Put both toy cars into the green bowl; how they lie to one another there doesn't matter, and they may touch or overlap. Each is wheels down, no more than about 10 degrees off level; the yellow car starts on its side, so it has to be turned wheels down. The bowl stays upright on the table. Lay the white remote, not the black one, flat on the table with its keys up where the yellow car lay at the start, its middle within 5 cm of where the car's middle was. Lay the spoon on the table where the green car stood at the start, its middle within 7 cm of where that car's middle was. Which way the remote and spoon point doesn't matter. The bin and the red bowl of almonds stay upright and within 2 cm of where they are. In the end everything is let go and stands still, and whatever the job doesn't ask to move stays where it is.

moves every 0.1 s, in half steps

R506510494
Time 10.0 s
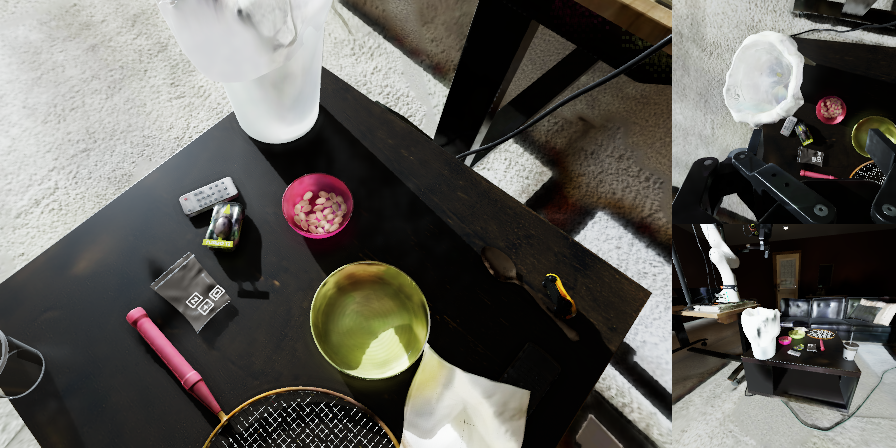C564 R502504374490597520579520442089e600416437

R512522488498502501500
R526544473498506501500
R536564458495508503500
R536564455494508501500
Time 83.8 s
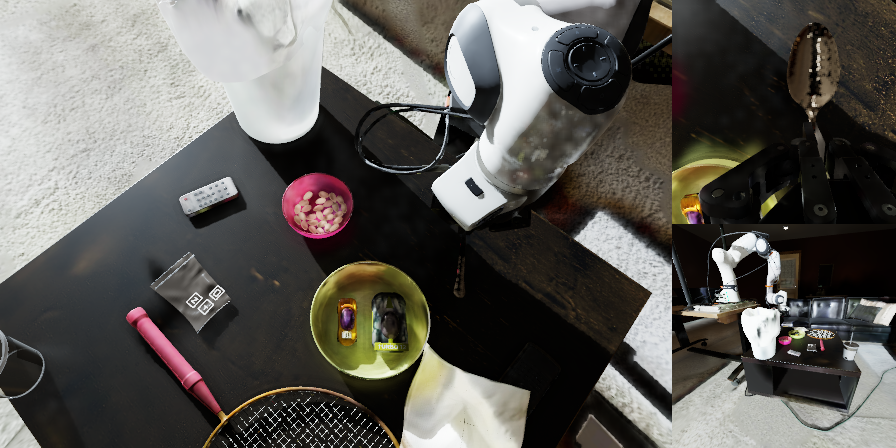C564 R548649322502599512598501480007e545480357

R422476518503496498494
R416478519503496498494e434486553
R428478516505496497494e440486549
R424478517504496495494
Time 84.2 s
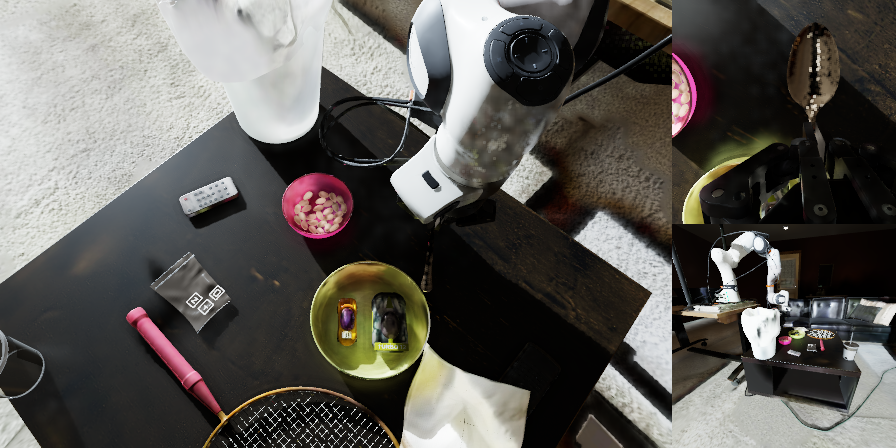C564 R536648323501599513598502480007e538480362

R420480517502496496494
R412482517502496496494
R430486515502496496494
R430486515503496494494
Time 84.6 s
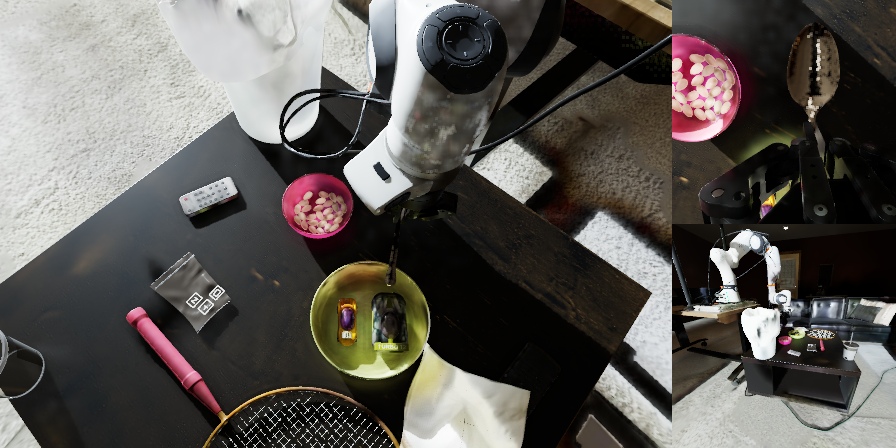C564 R523647325500599513598502480007e532480367

R427490515503498494494
R419492515503498494494
R435494512501498495494
R433498512500500493494
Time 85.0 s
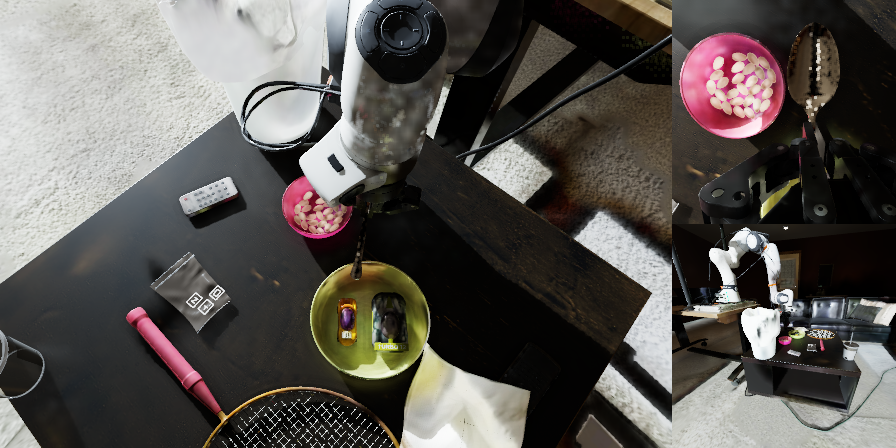C564 R511646327499599513598503480007e526481373

R431498513502500492494
R422498513502500492494
R436498510501500490494
R433498509501500490494
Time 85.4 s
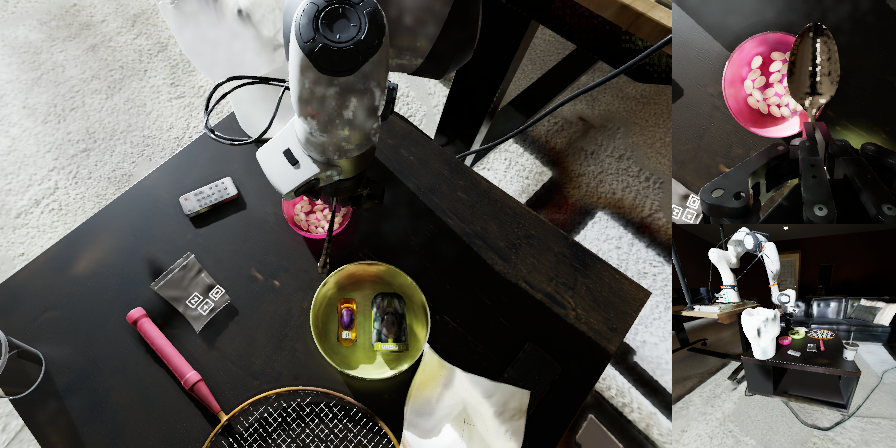C564 R499646329499599513598504480007e522483377

R432500510501500490494
R423500511501500490494
R438500509499500491494
R435504508498502489494
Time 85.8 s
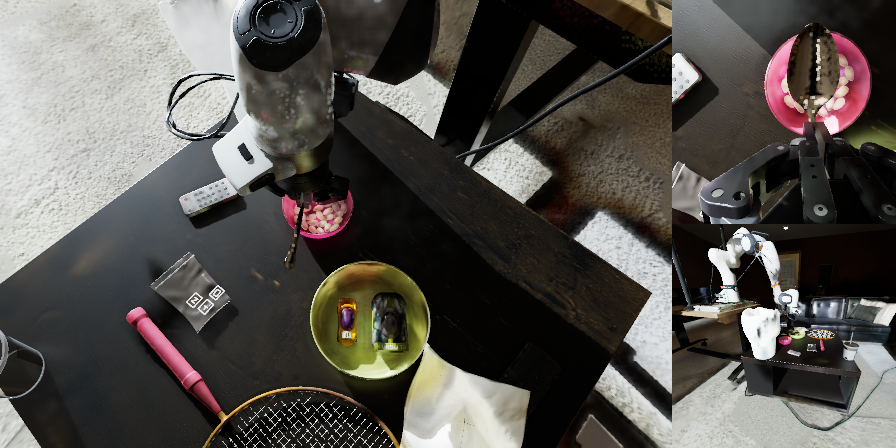C564 R487646331498599514598505480007e519486381

R433510509498502489494
R424514510500502488494
R439512506498500489494
R439526503498500489494
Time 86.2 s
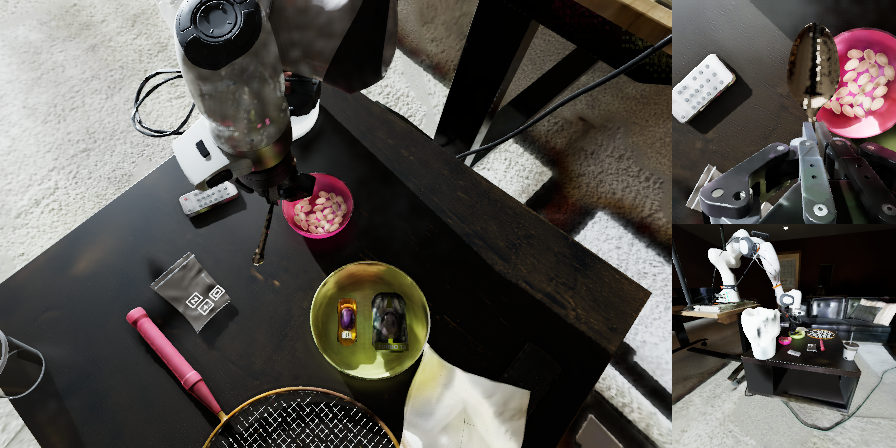C564 R475648334498599514598505479007e516491385

R442538504498500489494
R438550504498502489494
R452544501498502489494
R464552498496502489494
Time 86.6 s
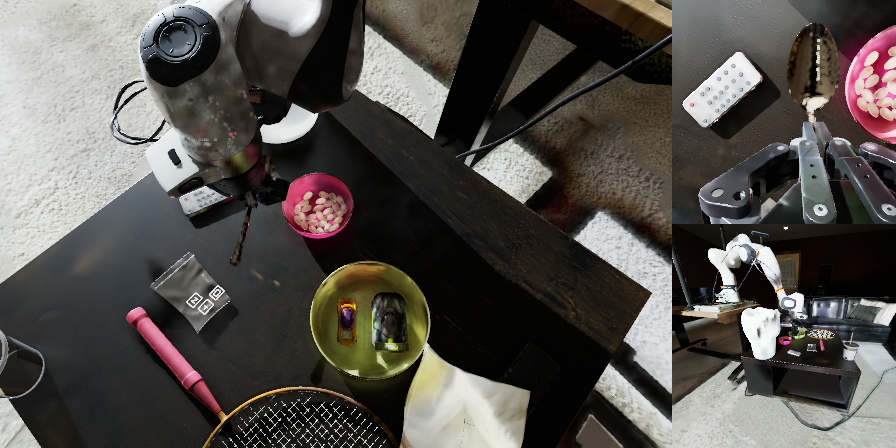C564 R466654335498599515598505479007e515500386

R476554495496500489494
R485552495496500489494
R490548494496500489494
R494534494496502489494
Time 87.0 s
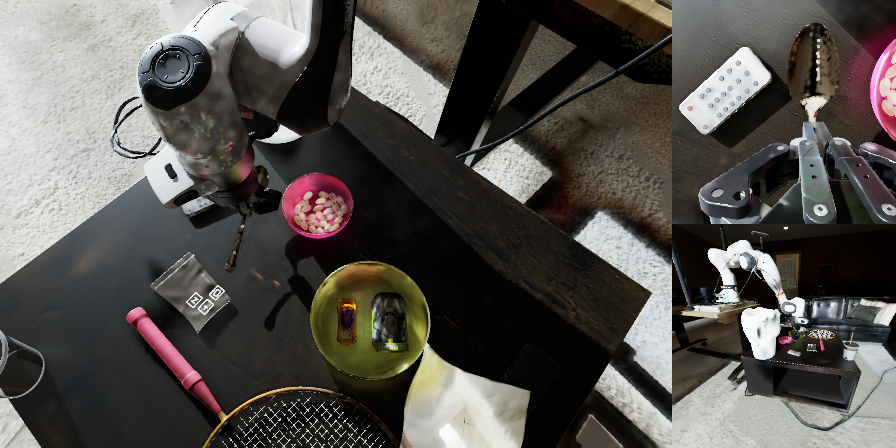C564 R463662335498599515598505479007e516510387

R497526495496502489494
R500520496498500489494
R501516495498500489494
R506512494498500489494
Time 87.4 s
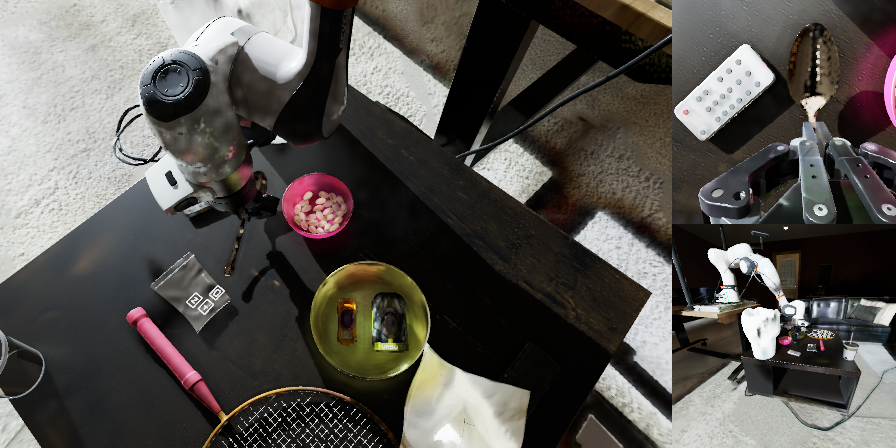C564 R462665335499599515597505478007e517515387

R508512493497500490494
R508512493498500489494
R509510495498498489494
R508508493498498489494
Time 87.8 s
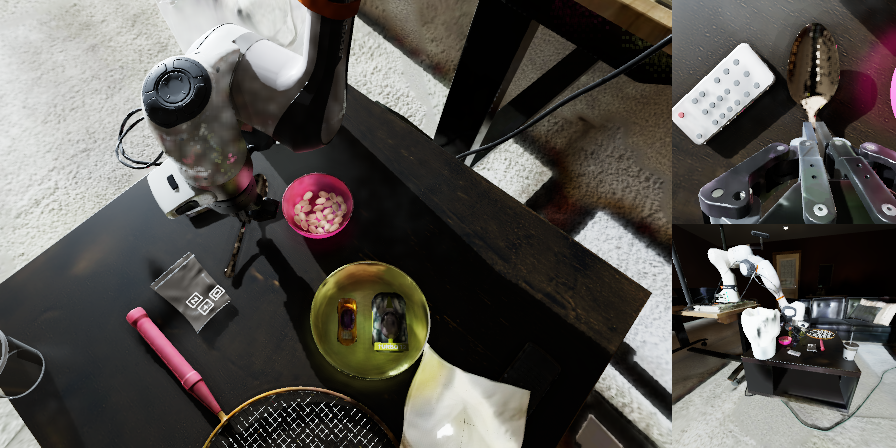C564 R461668336499599515597505478007e518518387

R509508492498498489494
R510504494498500489494
R510500494498500489494
R510498494497500490494
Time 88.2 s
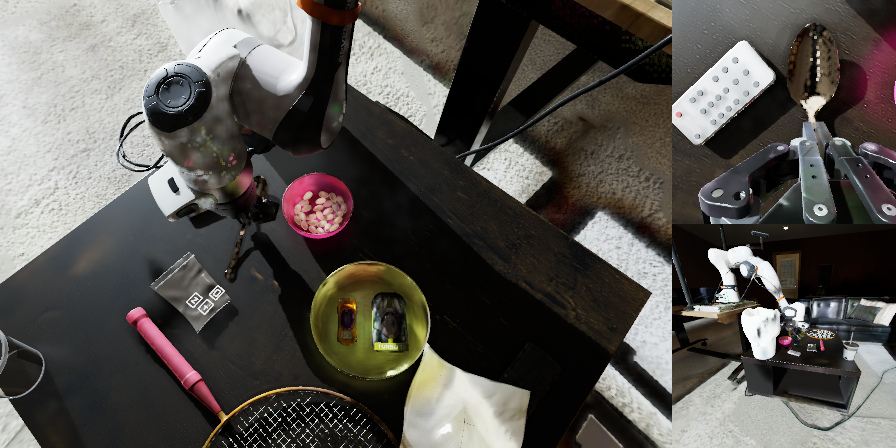C564 R461669335499599515597505478007e519519387

R511498496497498490494
R511498496497498490494
R511498496497498490494e502500496
R511498496497498490494e502500496
R511498496497498490494
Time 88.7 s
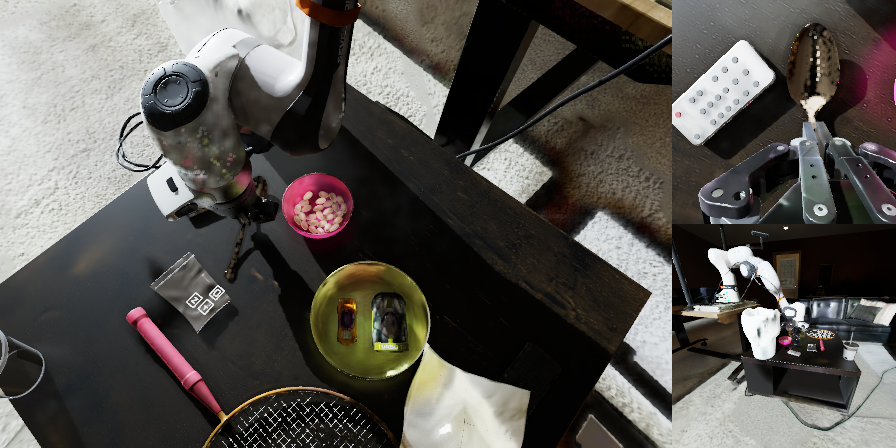C564 R461669335499599515597504478007e519519387

R511498496498498492494
R511498496498498492494
R511498496498498492494
R511498496498498492494
R510498497498498492494
R510498497498498492494
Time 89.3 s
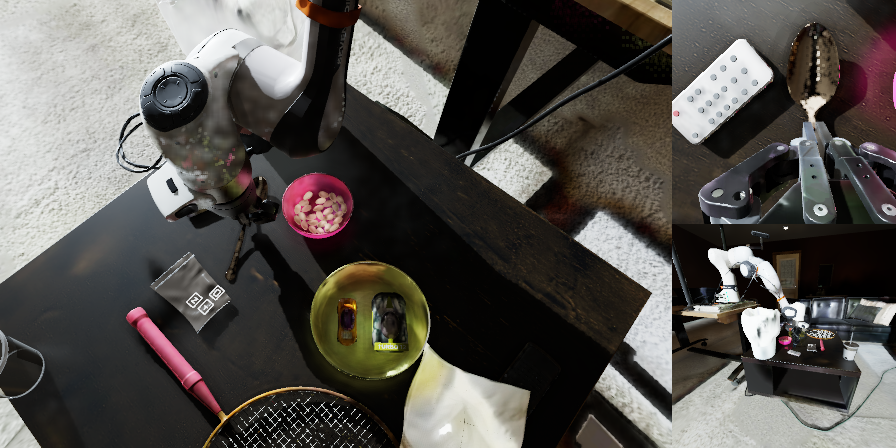C564 R461669335500599514597503478007e519520386

R509498499498498492494
R509498499499500494494
R509498499499500494494
R509498499499500494524
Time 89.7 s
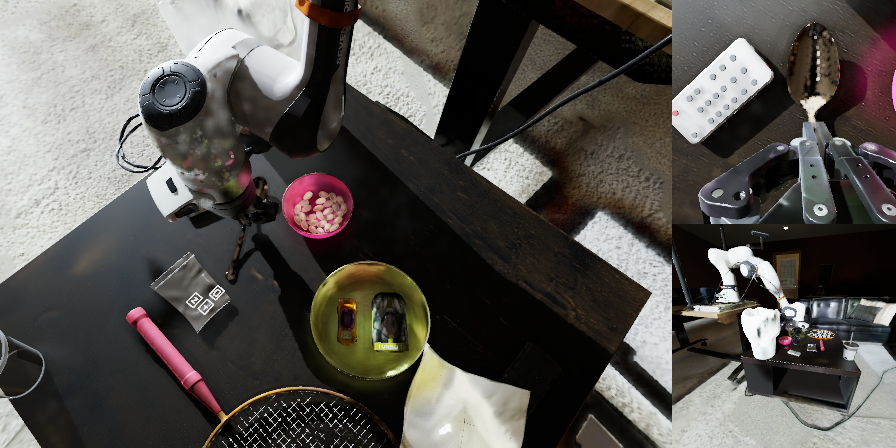C564 R462669335500599514598503478007e519520386

R509500499499500494524
R509498499499500494524
R507498500499498494513
R506490499499498494500
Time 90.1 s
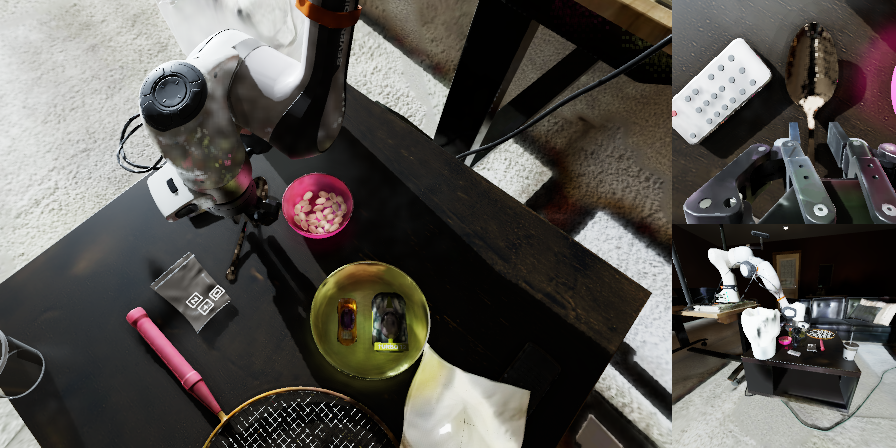C564 R462669335500599514597503478030e519519386

R506482499499498494500
R506462499499500494500
R506442499499500494500
R504426502500512496500
R503416505501526495500
R495418512502542496540
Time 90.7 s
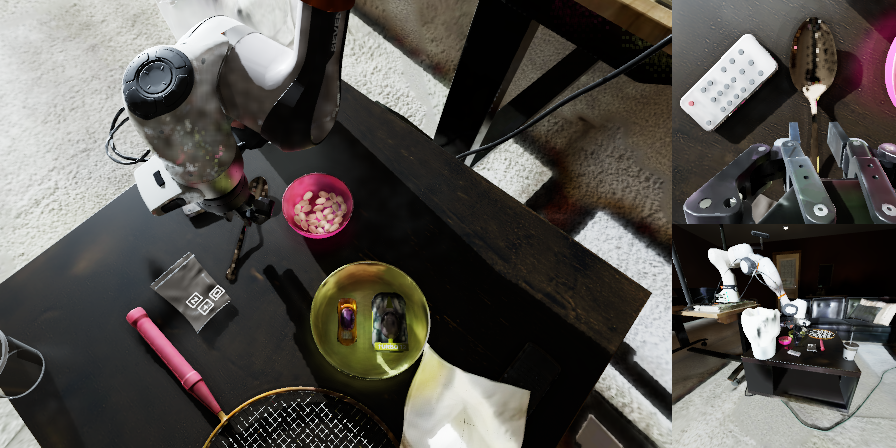C564 R459662333500599513596504472031e518514386

R488426519502548496540e486424496
R480438521504552495539
R472450519507552496527
R467462515507554496515
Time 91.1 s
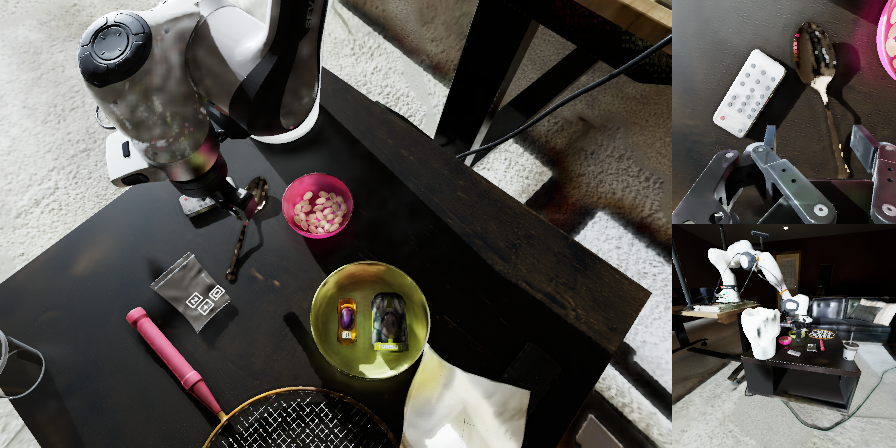C564 R454655334503599513586504449069e517509386

R458472508506554499500
R456482512504552500500
R455492515504552500500
R472502512502538499500
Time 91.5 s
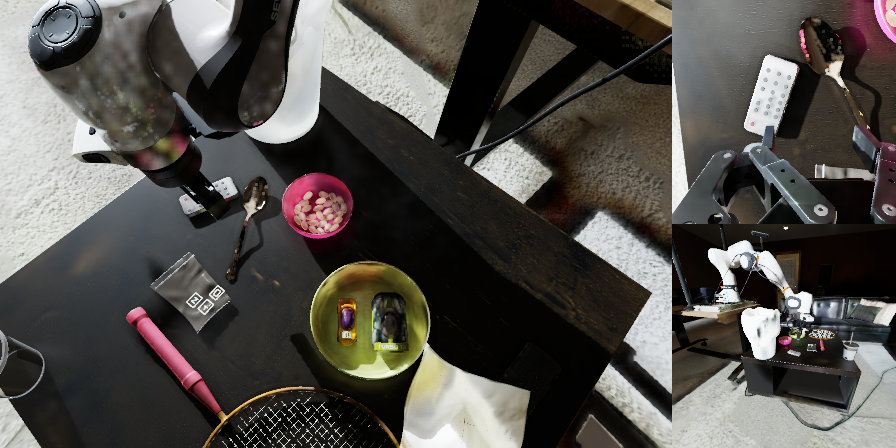C564 R447651337505599515571507430070e517510386

R481508518501534497500
R490508522501530497500
R494504522501528497500
R497500523501526497500
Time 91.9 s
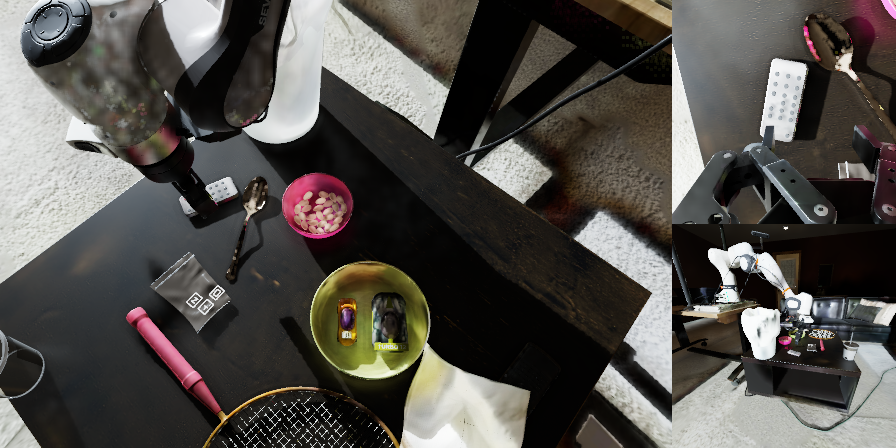C564 R445652339505599515561509421070e517513386

R499496522500524496500
R500496521498522497500
R503496517497516495500
R504496519497518495500
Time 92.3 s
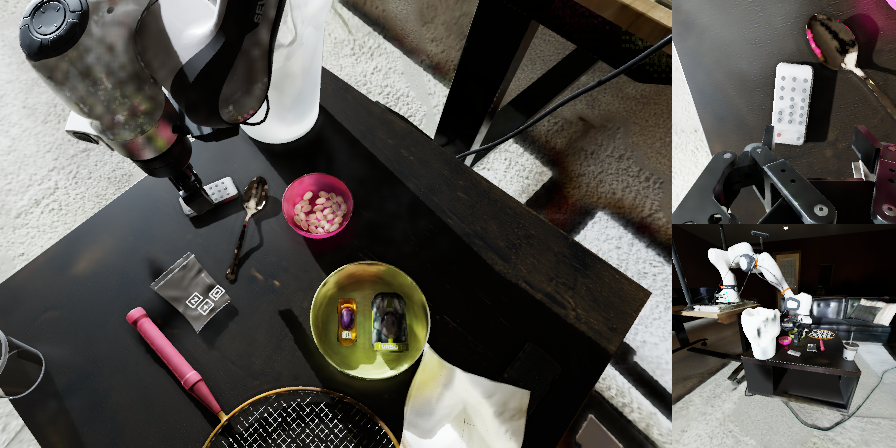C564 R444653342505599516554510416070e517513387

R507494519497518495500
R507494519497518495500
R510494517497516495500
R510494513497512495500
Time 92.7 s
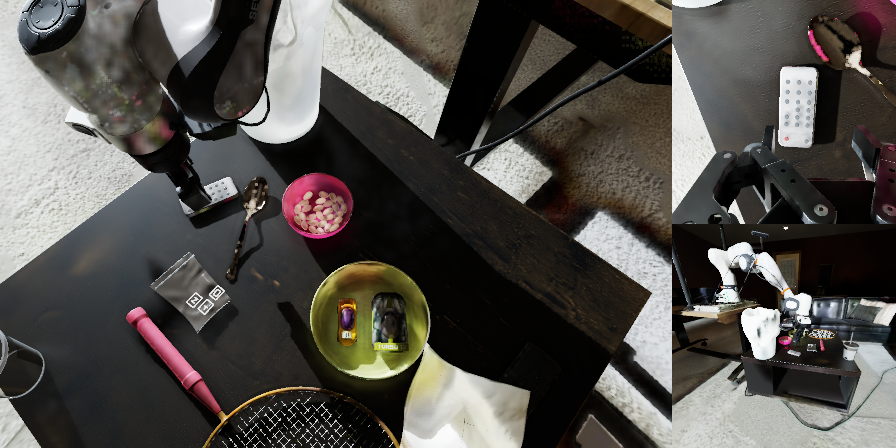C564 R443653344506599516549511413070e516513388

R510492508497508495500
R510492506497506495500
R509492504497506495500
R509492504497506495500
R509492504497506495500
R509492504497504495500
R509492504497504495500
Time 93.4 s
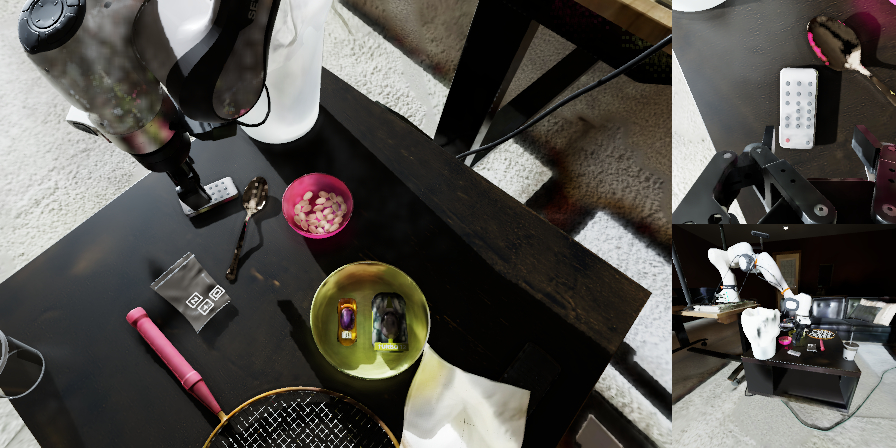C564 R443653344507599515547510412070e516513388

R510492506497504495500
R509492507
R509492507
R507490505
R509490504
R509490504
R509490504
R510496506
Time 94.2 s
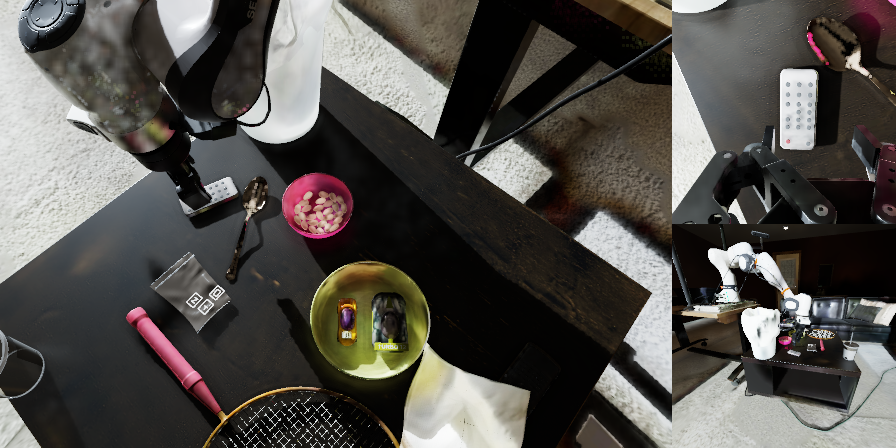C564 R444653344507599515547510412070e516513388

R511502507
R513518514
R514530515
R516546519
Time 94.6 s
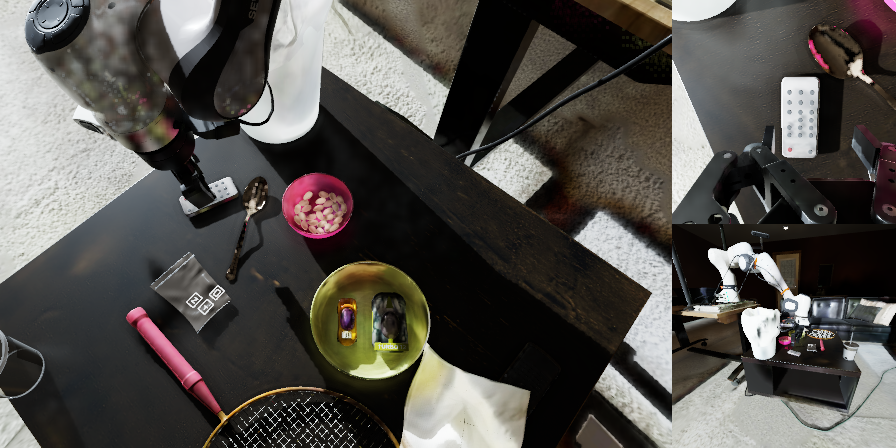C564 R445655346509598515546510412070e516513388

R514558520
R508548514
R504546511
R498540508
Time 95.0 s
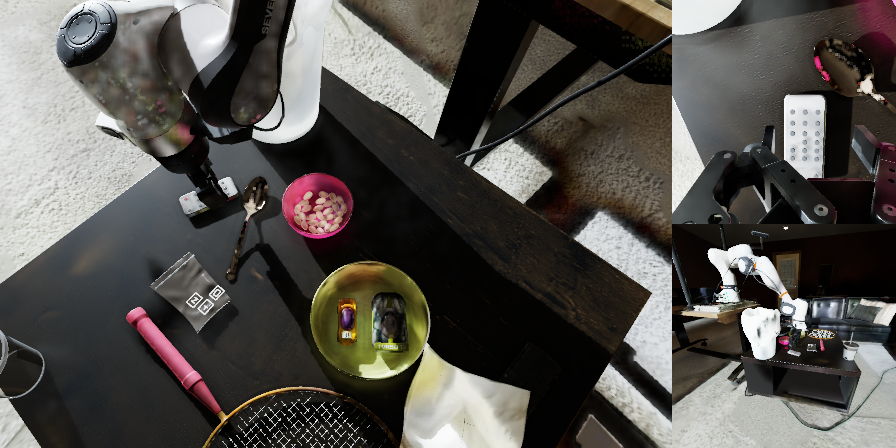C564 R448662349510598515546509412070e517517389

R494534506
R494534506
R493532504
R493530504
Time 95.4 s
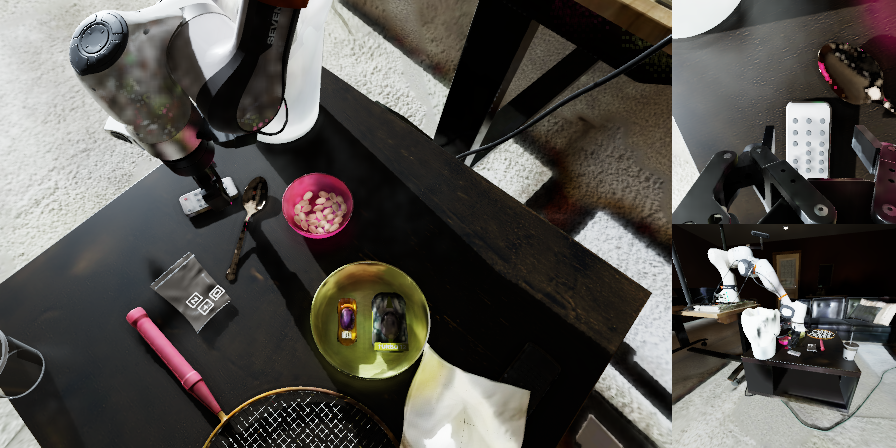C564 R449665350510598516545510411070e517520390

R492524502
R492524502
R492524502
R492522502
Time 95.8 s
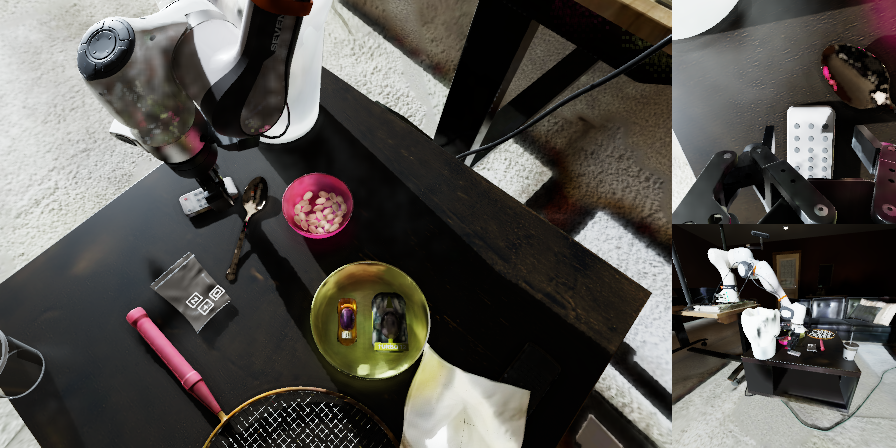C564 R449668351509598515545510411070e518523390

R492520502
R492518502
R492514502
R493510500
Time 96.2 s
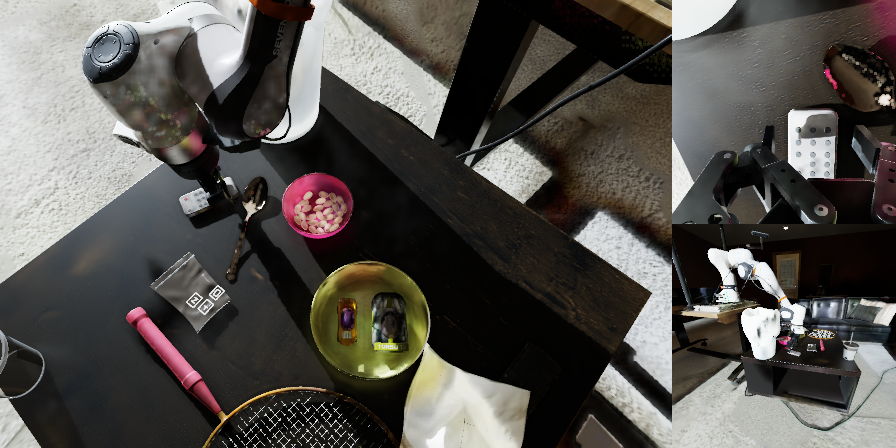C564 R450669351509598515545510411070e519524390

R493508500
R493508500
R493508500
R493508500
R493508500
R493508500
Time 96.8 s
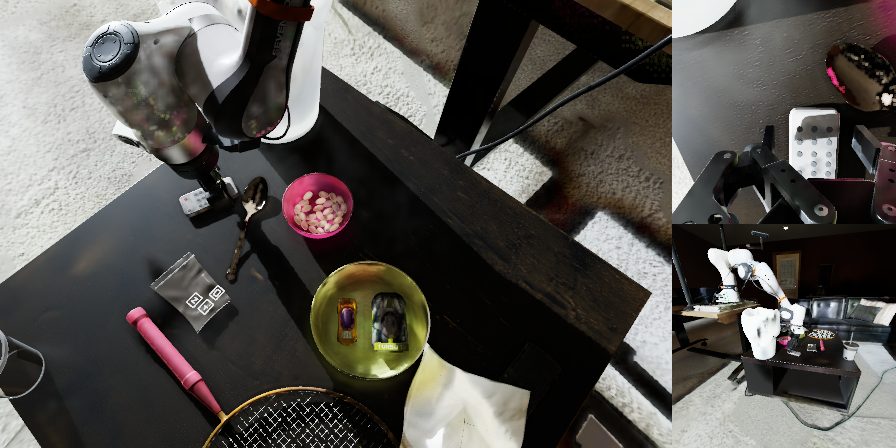C564 R449669351509598515545509411070e519525391

R495506499
R498504497
R500502496
R501500495
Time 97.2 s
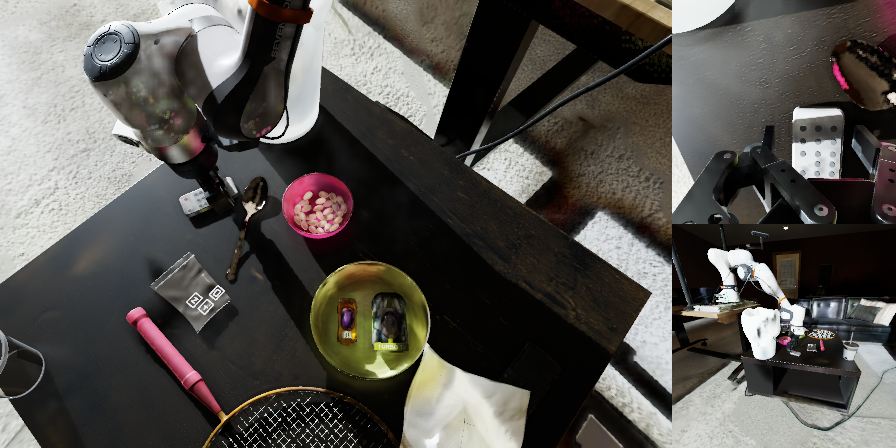C564 R448670352509599515546509412070e519526391

R501500495
R501500495
R501500495
R501500495
R502500496
R502500496
R504500495
R504500495500500500460
R504502495500500500460
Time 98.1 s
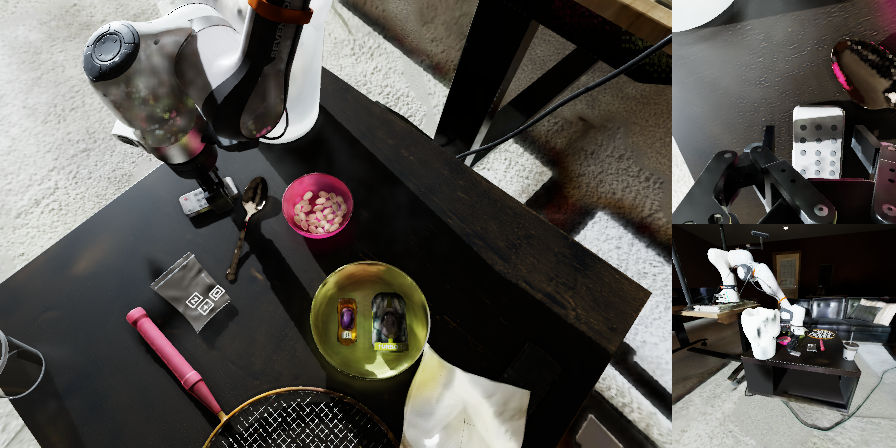C564 R448670352509599514546509412062e519527391

R502502496500500500460
R502502496500500500460
R503502498500500500460
R505502497500500500460
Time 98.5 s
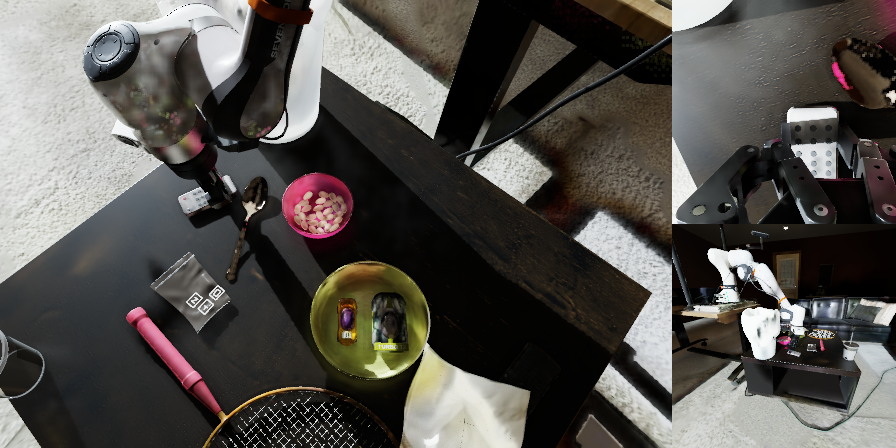C564 R448670351508599514546509412044e519527391

R502502496500500500460
R502500496
R502500496
R502502496
R502502496
R502500496
R502502496
R502502496
R502502496
R501492495
R502484492
R499462487
R499440482
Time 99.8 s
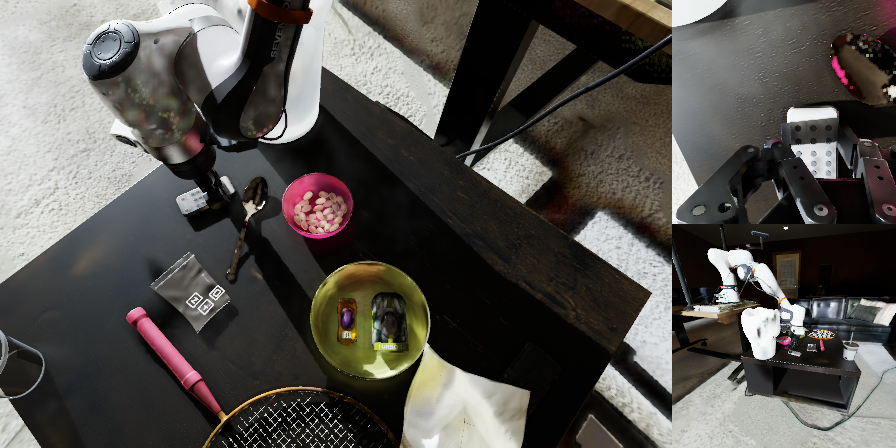C564 R447669351507599513546509412044e519525391

R513412479501494497490
R527392475502490496490
R562402475504482495490
R594418478506476494490
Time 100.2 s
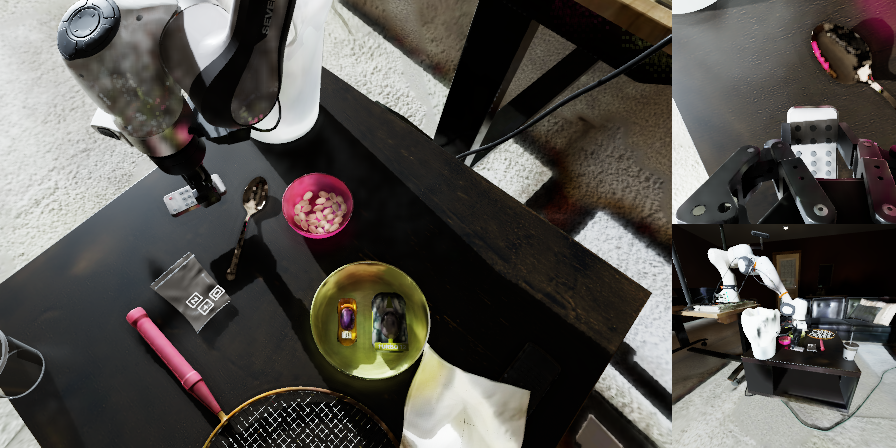C564 R447660345506599512549507413044e516515389

R615438483507470496490
R602456496507474496490
R604464499505474497490
R600468501506474499490
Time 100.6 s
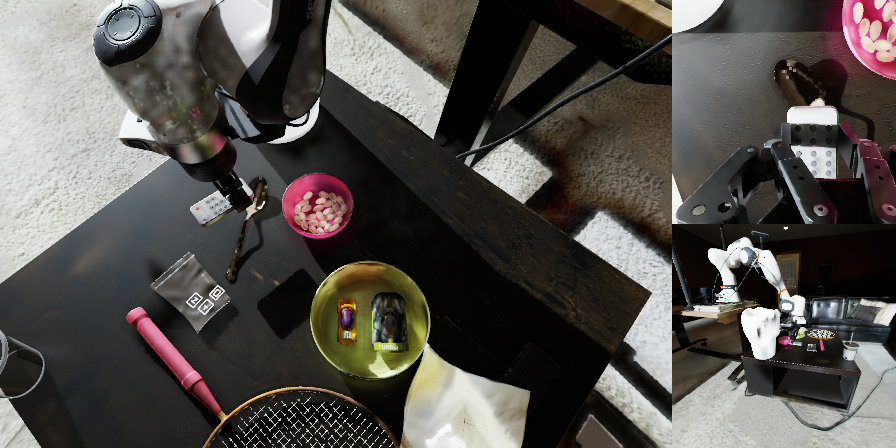C564 R460656341506599513560506420044e516503385

R606468498507470500490
R587468502507476500490
R590468499507474500490
R588466500505474501490
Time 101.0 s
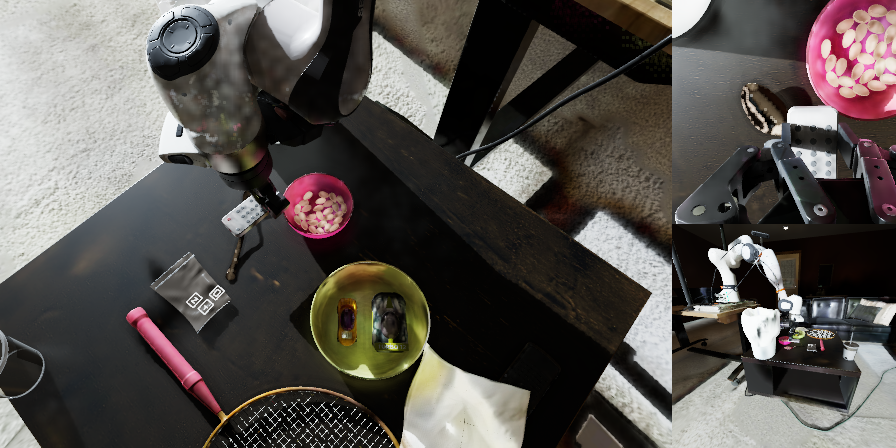C564 R472656337505599513569506428044e518498381

R596468497506470503490
R581470504506476503490
R584470502506476503490
R586468501506476503490
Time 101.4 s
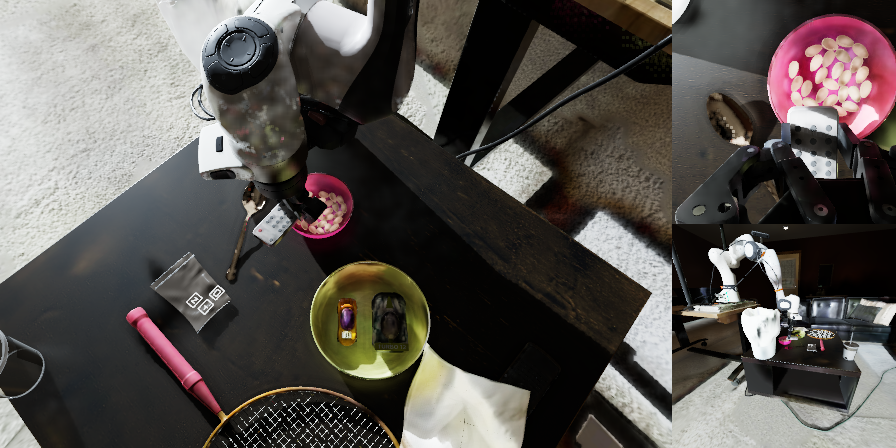C564 R484656334503599514578506438044e521495377

R596468497506474503490
R578468503506480503490
R582468501505478504490
R583468500505476504490
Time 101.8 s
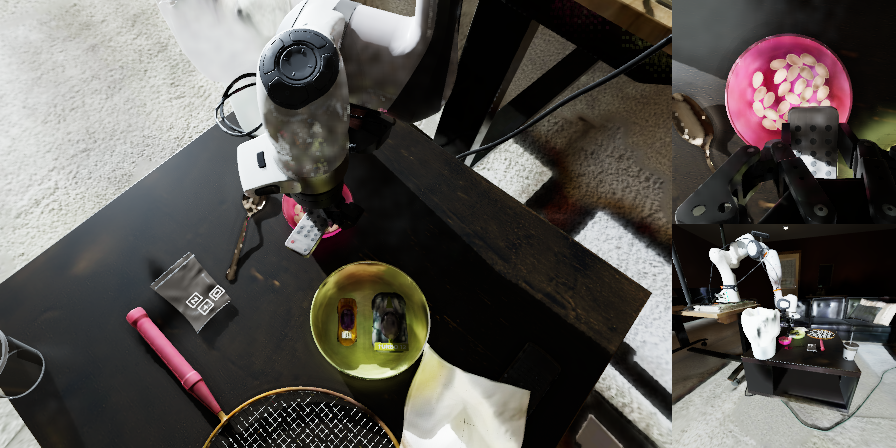C564 R495656331502599514585506448044e525492372

R591468498505474504490
R576468504505480504490
R580468502505480504490
R582468501505478504490e537454472
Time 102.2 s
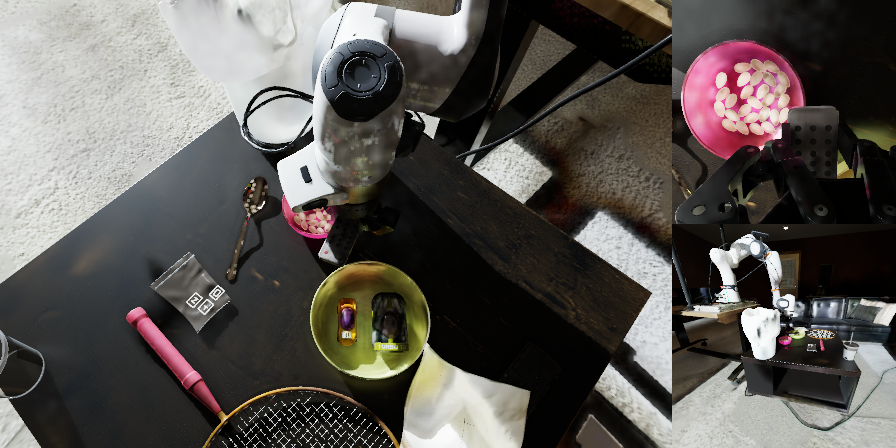C564 R507656327499599514591506459044e530490367

R591468498505474504490e540454470
R575468502505480504490
R579468500504480502490
R582468498504478502490
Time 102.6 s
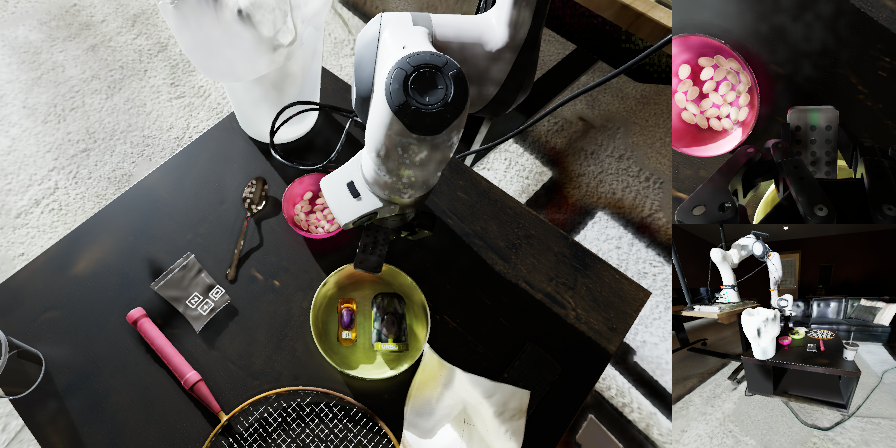C564 R518656324498599514595507470044e535489363

R589468497502474503490
R573468501503480505490
R575468502503480505490
R577468501503478505490
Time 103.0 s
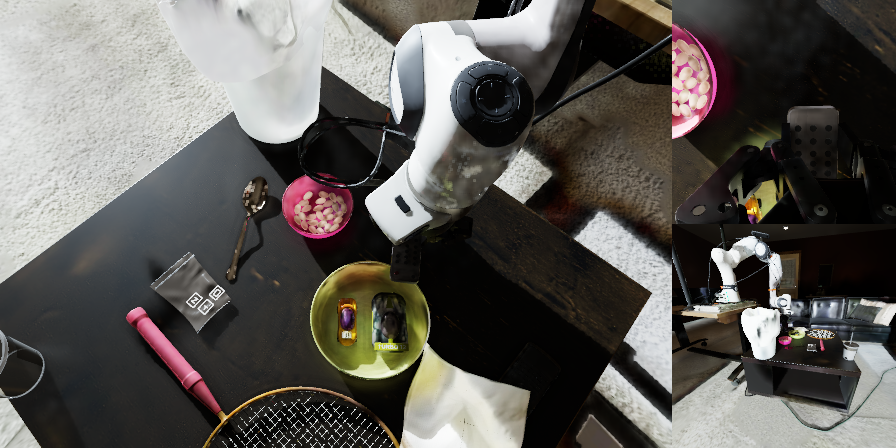C564 R530656320496599514598507482044e541488358

R586468496503474505490
R568468502503480505490
R573470501503480505490
R574468500503478505490
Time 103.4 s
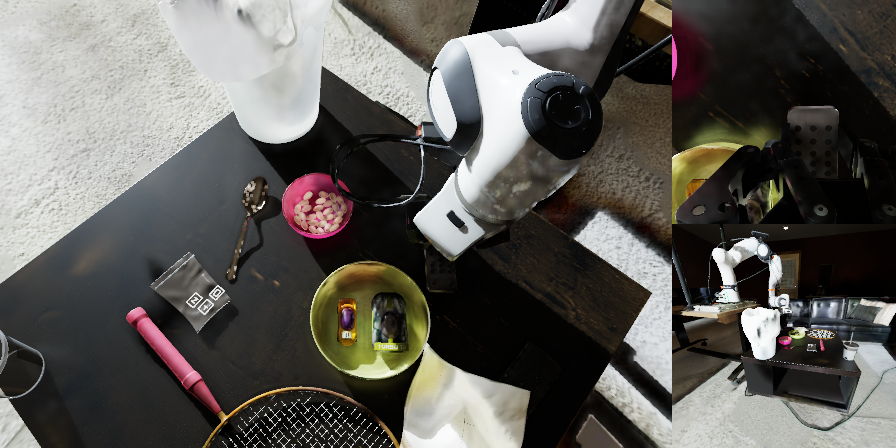C564 R542656317494599513600507494044e549487354

R582470498502474503490
R567470503502480503490
R570470501502480503490
R573470499502478503490
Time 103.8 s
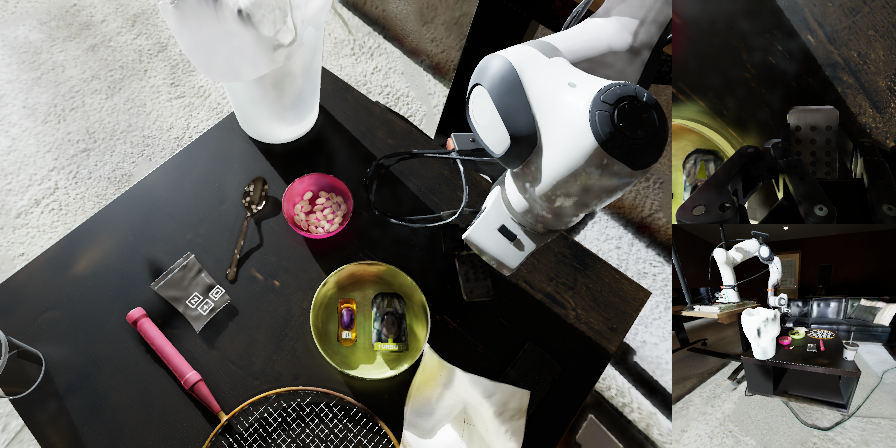C564 R553656314492599512600507506044e555487351

R583470495502474503490
R569470499502480503490
R573472499503478505490
R575476498503478505490
